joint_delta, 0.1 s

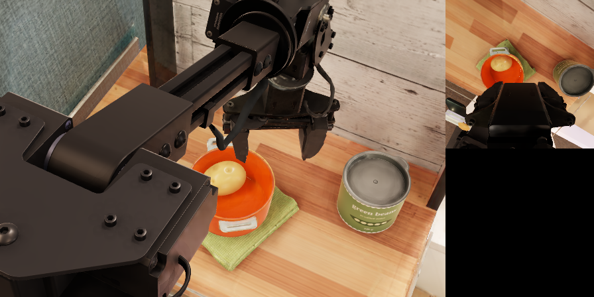R joints 1 8 15 4 68 -33, 311 11 116, -1 6 -100, 53 -85 -5, 49. Camera -21 -115 595, 52 28 -81, 47 -88 0

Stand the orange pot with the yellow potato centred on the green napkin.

R503494495494510511501
